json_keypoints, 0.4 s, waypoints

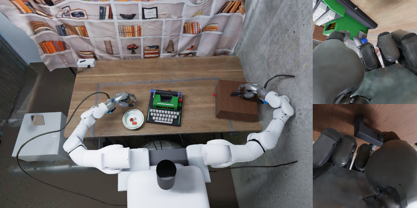R 489 -572 171, 5 34 -94, -98 20 2, 14, tips -44 -152 231, -44 -175 231, -14 -138 140, 5 -143 133, 20 -150 124. L 497 175 126, -14 -69 -71, 98 -20 0, 10, tips -61 157 217, -60 174 216, -32 150 130, -9 154 129, 2 168 111. Camera -173 44 1332, 47 -2 -88, -6 -100 -1
{"right": {"points": [482.4, -613.0, 283.5, 505.6, -575.9, 170.4, 471.8, -568.9, 171.0], "thumb": [-44.4, -151.8, 230.6], "index": [-43.9, -174.8, 230.5], "middle": [-14.2, -138.3, 140.1], "ring": [4.9, -143.2, 133.3], "little": [20.4, -149.9, 123.8]}, "left": {"points": [513.7, 257.6, 210.8, 511.6, 171.5, 125.8, 481.9, 177.6, 125.8], "thumb": [-60.6, 157.3, 216.8], "index": [-59.8, 174.4, 216.2], "middle": [-32.4, 150.2, 130.1], "ring": [-9.5, 153.7, 128.6], "little": [2.3, 168.0, 110.9]}}

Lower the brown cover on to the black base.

{"right": {"points": [482.9, -613.5, 288.6, 500.5, -574.9, 175.9, 480.9, -570.9, 176.0], "thumb": [-44.3, -151.9, 230.5], "index": [-43.8, -174.7, 230.5]}, "left": {"points": [513.6, 257.4, 210.8, 512.8, 171.1, 125.7, 480.3, 177.8, 125.7], "thumb": [-60.5, 157.4, 216.7], "index": [-59.7, 174.3, 216.1], "middle": [-32.4, 150.2, 130.2], "little": [2.2, 168.1, 110.8]}}
